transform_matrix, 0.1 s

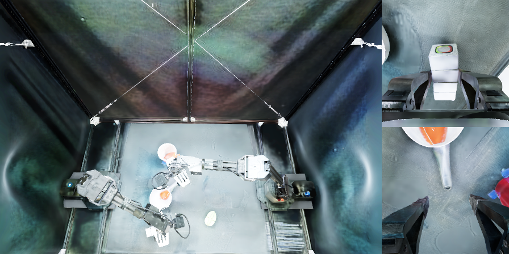R 47 56 114, -7 10 -99, 83 56 0, 55. L -196 155 43, -5 21 -98, -96 -29 -1, 36. Camera -226 7 1235, 45 -1 -89, 0 -100 2
right matrix: -0.553 0.830 -0.073 0.047 0.823 0.558 0.104 0.056 0.127 -0.003 -0.992 0.114; gripper: 0.055
left matrix: 0.286 -0.957 -0.049 -0.196 -0.935 -0.289 0.207 0.155 -0.212 -0.013 -0.977 0.043; gripper: 0.036

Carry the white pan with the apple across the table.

right matrix: -0.624 0.776 -0.090 0.035 0.769 0.630 0.109 0.068 0.142 -0.001 -0.990 0.099; gripper: 0.054
left matrix: 0.277 -0.959 -0.061 -0.204 -0.939 -0.283 0.196 0.161 -0.205 0.003 -0.979 0.034; gripper: 0.000
